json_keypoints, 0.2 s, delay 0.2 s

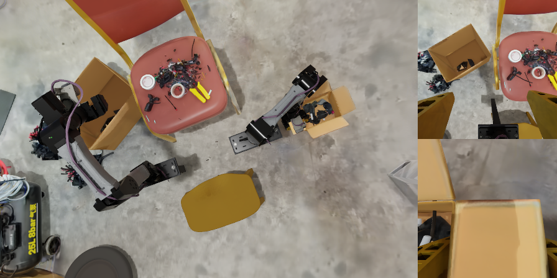R 10 -474 76, -59 -10 -80, -7 99 -8, 75. L 280 273 773, 50 0 -87, 0 -100 0, 94. Camera -76 -195 1659, 11 12 -99, -34 -93 -16
{"right": {"points": [81.1, -461.2, 171.4, 13.1, -521.1, 79.3, 6.4, -426.2, 72.0]}, "left": {"points": [219.6, 273.0, 876.7, 280.0, 215.7, 773.1, 279.6, 330.1, 772.7]}}

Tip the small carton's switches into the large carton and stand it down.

{"right": {"points": [82.5, -463.7, 197.4, 14.5, -519.0, 105.1, 9.3, -434.8, 97.3]}}
